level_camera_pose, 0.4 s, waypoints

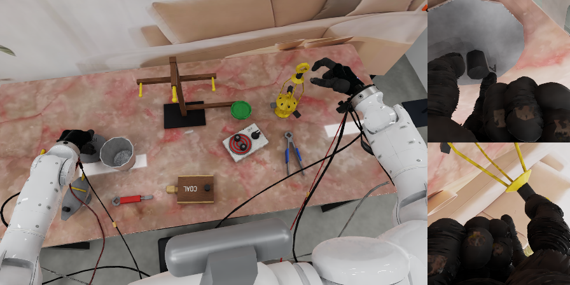R 328 669 544, -95 18 25, -25 3 -97, 31, tips 9 -124 200, 7 -169 199, 8 -122 130, 21 -121 123, 31 -118 111. L -479 886 384, 23 97 11, -42 0 91, 36, tips -12 118 190, -11 169 193, -1 122 125, 9 123 120, 18 125 100. Camera 914, 0 91 41, 100 0 0
R582667386405518525475503403031t500500500i500500500m500500500r500500500l500500500 L380722346523597511458500591036t500500500i500500500m500500500r500500500l500500500

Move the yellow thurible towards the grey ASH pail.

R582668386405517525475502403034t501499500 L381712346523597511458500591040t499499500i499501500
